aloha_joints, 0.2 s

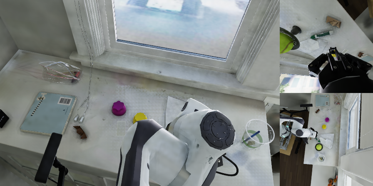R joints 22 -31 -20 -152 11 143 -50, 453 64 97, 29 31 -91, -72 69 0, 23. Camera 124 8 761, 54 25 -80, 44 -90 1
[0.391, -0.540, -0.353, -2.662, 0.187, 2.504, -0.872, 0.26]

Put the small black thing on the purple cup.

[0.446, -0.459, -0.320, -2.598, 0.221, 2.528, -0.834, 0.00]
